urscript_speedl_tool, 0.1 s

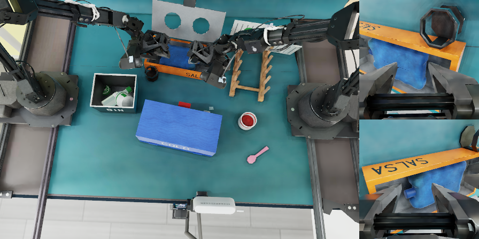R 69 789 419, -49 87 10, -85 -50 17, 47. L -56 785 447, 51 85 -10, -84 52 17, 47. Camera 836, 1 96 26, 100 -1 0

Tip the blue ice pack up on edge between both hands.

speedl(in_tool([0.005, 0.009, 0.031, 0.00, 0.00, 0.00]), a=5) # right
rq_move(67) # right
speedl(in_tool([-0.002, -0.028, 0.011, 0.00, 0.00, 0.00]), a=5) # left
rq_move(64) # left
